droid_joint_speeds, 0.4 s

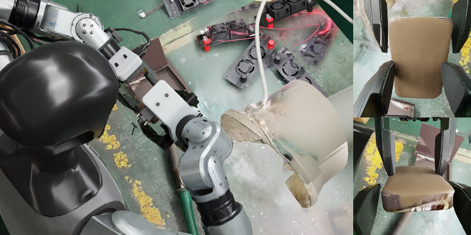R joints -54 -35 28 -41 19 64 57, 209 38 147, 1 78 -62, 99 9 14, 70. L joints -94 97 -105 -32 -58 -8 -32, 209 65 138, 13 -84 -53, -99 -7 -13, 48. Camera -12 -275 998, 25 30 -92, 77 -64 0

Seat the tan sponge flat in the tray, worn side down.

[0.10, -0.31, -0.49, -0.19, 0.21, 0.07, 0.30, 0.01, 0.02, -0.06, -0.01, 0.15, 0.13, -0.11, -0.13, 0.43]
